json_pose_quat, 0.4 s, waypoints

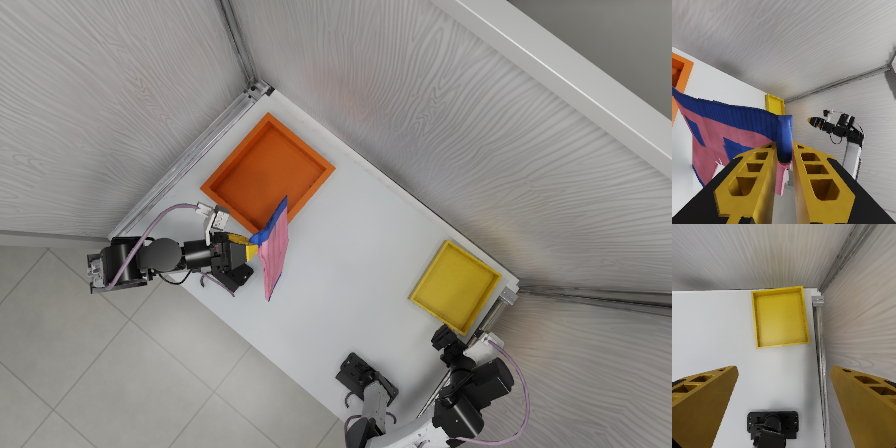R 275 -358 319, 50 -2 -86, -2 -100 1, 94. L 143 181 468, 69 -62 -38, -5 -56 83, 12. Camera 235 24 1254, 8 6 -100, 63 -78 0
{"right": {"position": [0.275, -0.358, 0.319], "rotation": [0.008, 0.965, -0.007, 0.260], "gripper": 0.094}, "left": {"position": [0.143, 0.181, 0.468], "rotation": [0.442, 0.816, 0.155, 0.338], "gripper": 0.012}}

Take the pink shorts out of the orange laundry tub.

{"left": {"position": [0.169, 0.167, 0.421], "rotation": [0.457, 0.822, 0.131, 0.313], "gripper": 0.000}}
